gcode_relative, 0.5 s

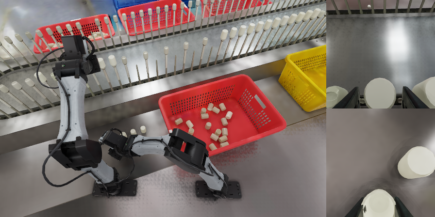R 181 259 31, 26 52 -81, 90 -44 1, 27. L 432 333 357, 74 26 -62, 33 -95 -1, 43. Camera -116 -4 874, 54 3 -84, 2 -100 -2

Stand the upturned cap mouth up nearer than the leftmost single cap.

T1 G91 G1 X1.2 Y0.1 Z0.9 A0.1 B-0.4 C-0.4 S23.4
T2 G91 G1 X0.4 Y0.1 Z0.9 A0.0 B0.0 C0.0 S42.8
